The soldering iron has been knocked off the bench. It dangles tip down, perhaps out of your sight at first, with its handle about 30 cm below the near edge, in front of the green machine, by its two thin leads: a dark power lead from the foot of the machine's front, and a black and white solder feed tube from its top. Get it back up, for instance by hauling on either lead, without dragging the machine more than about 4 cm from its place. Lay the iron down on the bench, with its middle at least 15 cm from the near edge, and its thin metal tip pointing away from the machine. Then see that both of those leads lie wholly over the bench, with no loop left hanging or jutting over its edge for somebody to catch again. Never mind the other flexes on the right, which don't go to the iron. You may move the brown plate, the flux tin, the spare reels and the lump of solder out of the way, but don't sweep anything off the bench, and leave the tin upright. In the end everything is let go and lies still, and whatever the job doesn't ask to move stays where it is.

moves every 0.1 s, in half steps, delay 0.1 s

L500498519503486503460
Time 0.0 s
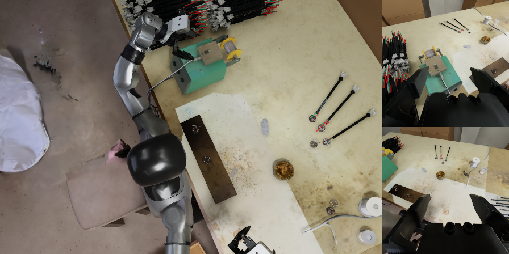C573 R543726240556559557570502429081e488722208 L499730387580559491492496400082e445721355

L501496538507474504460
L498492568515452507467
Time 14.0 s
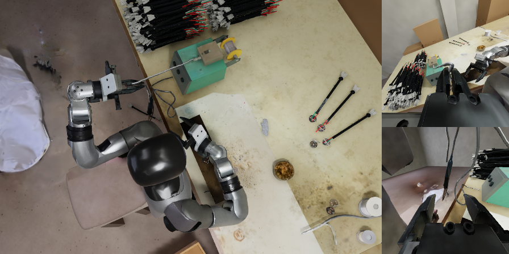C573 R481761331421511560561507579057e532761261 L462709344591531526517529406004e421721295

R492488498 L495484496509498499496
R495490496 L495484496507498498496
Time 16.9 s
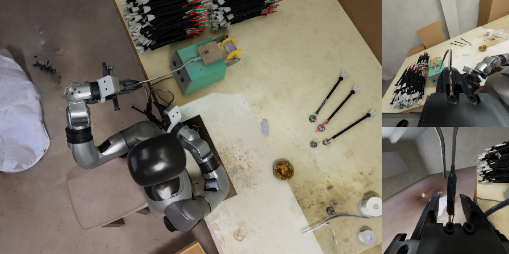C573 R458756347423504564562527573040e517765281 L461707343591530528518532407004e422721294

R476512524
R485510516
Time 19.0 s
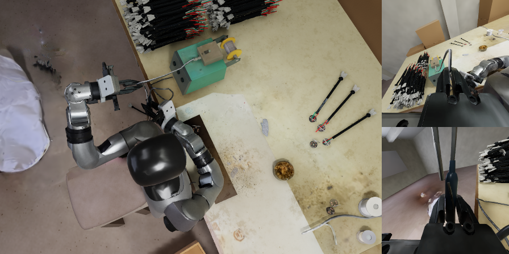C573 R454758350423506564563528573018e514765284 L461707343591530528518532407004e422721294

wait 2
R511474491 L500500500500500500540
R520450483 L500500500500500500540
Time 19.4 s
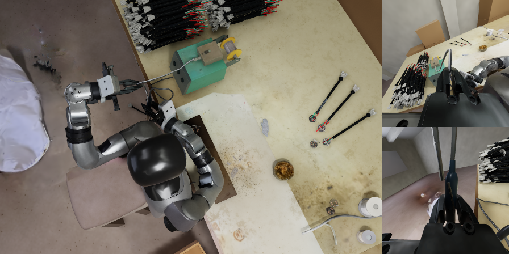C573 R454758350423506564563527573018e514765284 L461707343591530528518532407008e422721294

R547416464500502494490 L500500500500500500540
R566400449498502485490 L500500500500500500526e490514514
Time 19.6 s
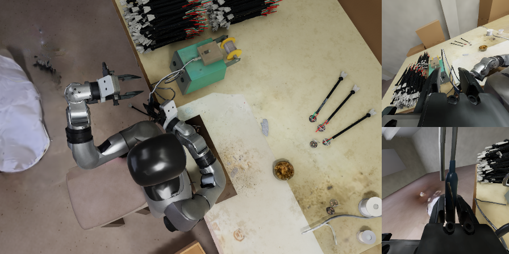C573 R458752348424508565564526572018e518762284 L461707343591530528518533407046e421722295

R590408434498504474490 L500500500500500500513e487516515
R596418427496502472490 L500500500500498500505
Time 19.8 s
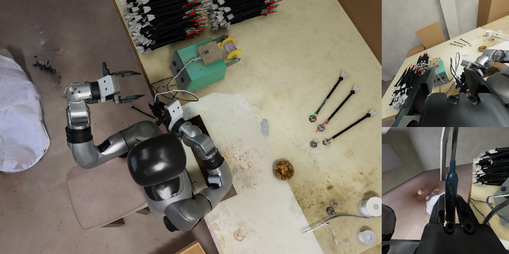C573 R464746345426514566567522571018e522758283 L461707343592529527517532407056e421722295

R606442422497502468490
R610458421496502467490
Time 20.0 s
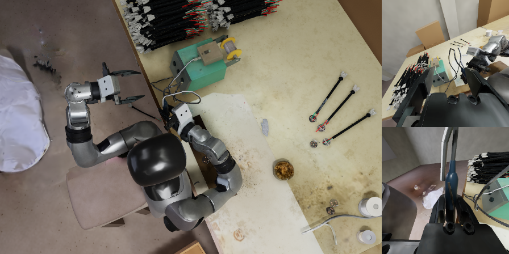C573 R473741339429522567570516570018e528752280 L461707343591529528518532407059e420723296

R615476420496502465490
R616486423495500463490
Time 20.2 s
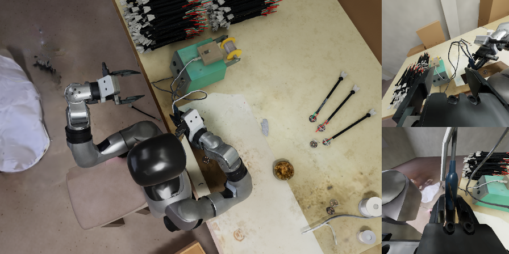C573 R486738330433533567572507568018e535745272 L461707343591529528519532407059e420723296

R619492426495500461490 Le492510512
R628496433497506457490 Le491510514
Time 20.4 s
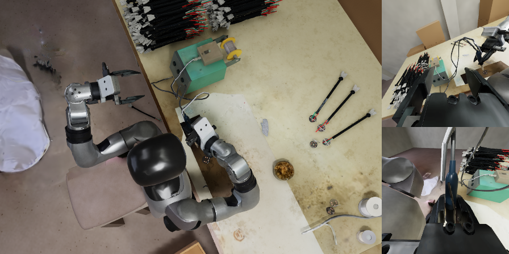C573 R495738323436543564571501570018e538741264 L461707343591529528518532407059e420724297

R630500431495508456490e508448387
R628504431491510455490e493450387
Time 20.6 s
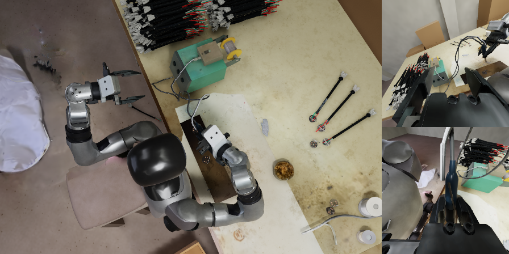C573 R506738316444552565573493568018e539737255 L461707343591529528518532407059e419724297

R623516429482510457490
R621524429477512459490
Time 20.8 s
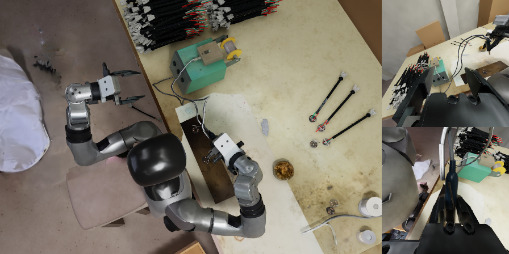C573 R514739311451559564573488567018e539734247 L461707343591529528518532407059e419724297

R619532428470518461490
R614538429468520463490
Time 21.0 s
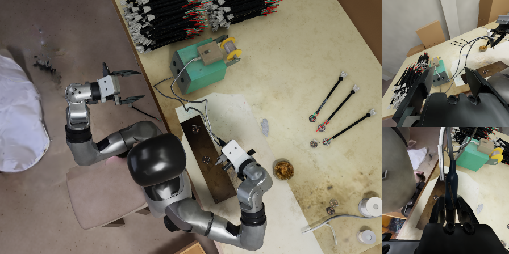C573 R524742305460569560574485566018e537730240 L461707343591529528518532407059e419724297

R605544430463522465490
R600544433463524465490
